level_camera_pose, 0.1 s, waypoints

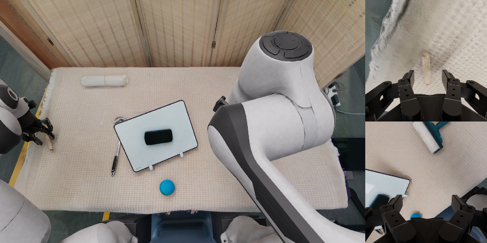R 139 538 199, 0 100 -1, 73 -1 -68, 80. L -630 835 261, 22 89 -40, 88 0 47, 46. Camera 870, -1 92 38, 100 1 0
R535634300500600499573499432080 L343709315522589460588500547046

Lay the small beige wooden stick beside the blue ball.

R535634300500600500573499432080 L343710314521589460588501547006
